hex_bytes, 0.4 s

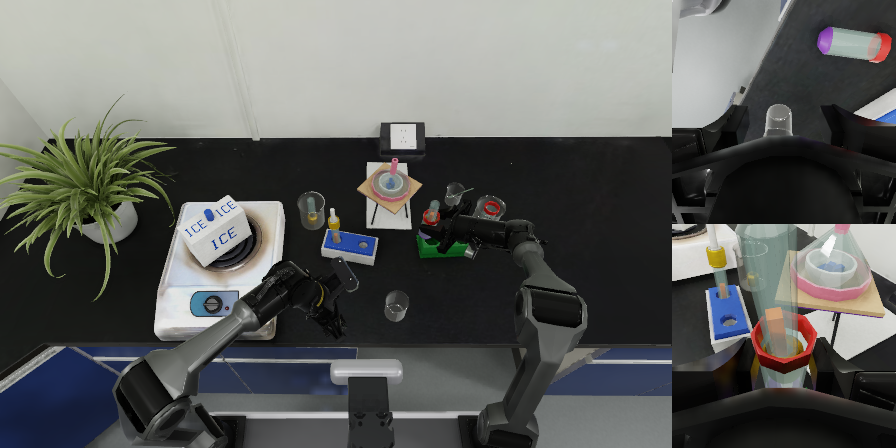R 225 844 596, -75 42 51, 54 -6 84, 38. L -22 814 339, 30 94 16, -48 1 88, 61. Camera 998, -1 82 57, 100 2 0

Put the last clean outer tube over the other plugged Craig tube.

7A58298237D57F8871FFF8478578B067E926BFB467
